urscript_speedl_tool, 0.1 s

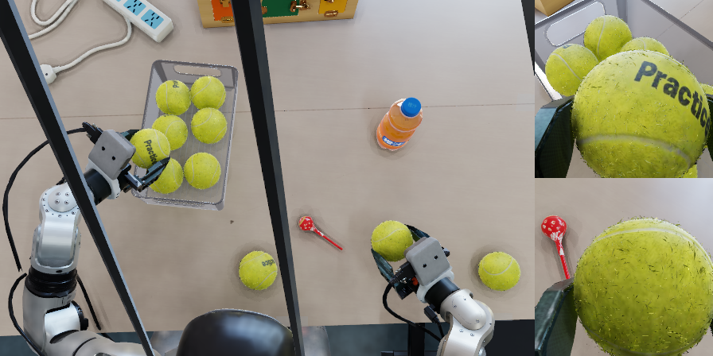R 200 839 116, -49 47 74, 83 -2 56, 62. L -187 796 262, 58 46 67, 74 5 -67, 62. Camera 932, 0 97 26, 100 0 0

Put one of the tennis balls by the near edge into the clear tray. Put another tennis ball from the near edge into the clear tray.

speedl(in_tool([0.063, -0.051, 0.111, 0.25, 0.14, -0.08]), a=5) # right
rq_move(120) # right
speedl(in_tool([0.018, 0.035, 0.131, -0.08, -0.02, 0.01]), a=5) # left
rq_move(117) # left
